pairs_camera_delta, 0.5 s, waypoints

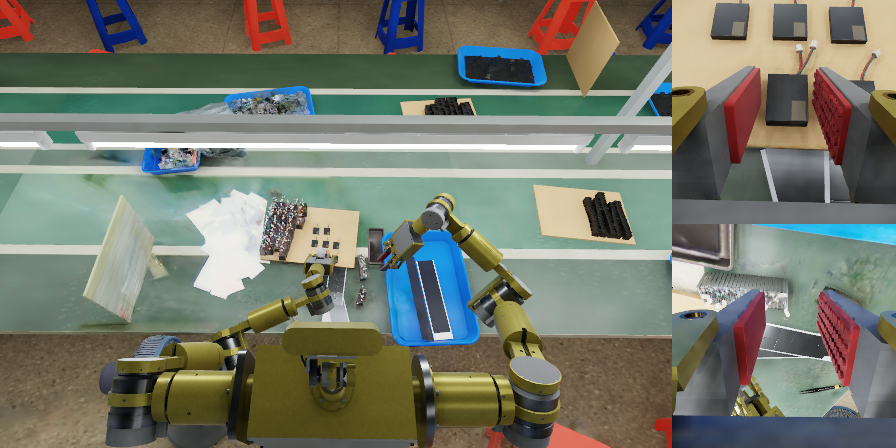R 163 135 1396, -41 55 73, 16 83 -54, 30. L -47 121 1511, 6 -13 99, 100 7 -5, 30. Camera 1369, 0 -54 -84

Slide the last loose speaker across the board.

R: position x=+0 y=+0 z=+0 grip=-1 | L: position x=+0 y=-2 z=-4 rotation rx=-0.1 ry=+0.1 rz=+0.0 grip=+3
